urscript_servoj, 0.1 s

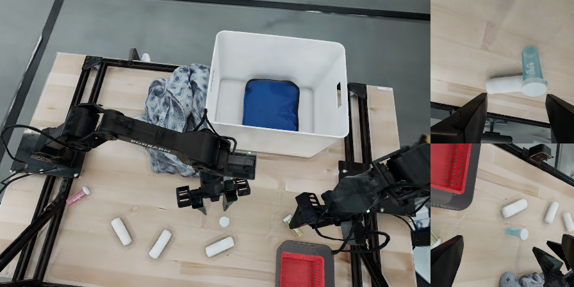R joints 31 56 50 -45 -6 -75, -145 -225 217, -39 51 -77, -14 79 60, 77. L joints -2 132 112 -60 28 -115, -118 -24 101, -47 -12 -87, 29 -96 -2, 45. Camera -230 -25 873, 36 3 -93, 11 -99 2
servoj([0.5372, 0.9732, 0.8793, -0.7850, -0.0989, -1.3138]) # right
rq_move(10) # right
servoj([-0.0306, 2.3065, 1.9582, -1.0385, 0.4952, -2.0033]) # left
rq_move(111) # left

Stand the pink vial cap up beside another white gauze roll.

rq_move(6) # right
servoj([-0.0494, 2.2613, 1.8823, -1.0514, 0.4838, -1.9495]) # left
rq_move(107) # left
